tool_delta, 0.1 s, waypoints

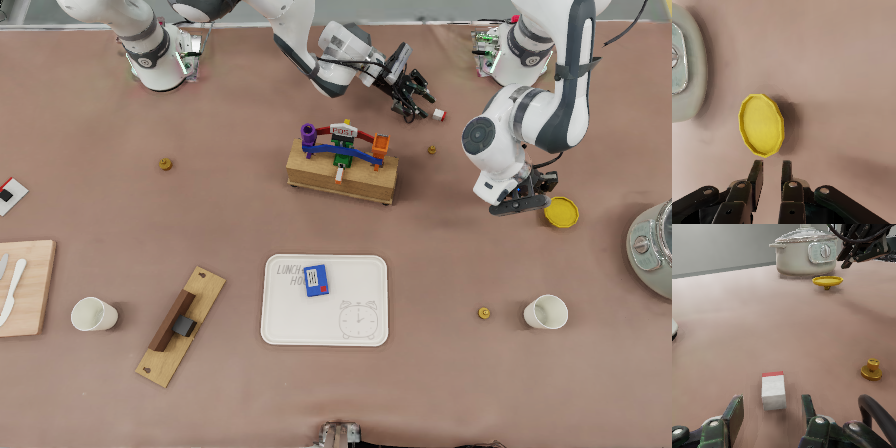R 240 1025 709, 82 39 -42, -46 2 -89, 48. L 476 961 412, 65 76 -3, -76 65 3, 16. Camera 1050, -2 94 33, 100 2 0

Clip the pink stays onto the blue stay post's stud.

R499497512500500498501 L500500500500500500500
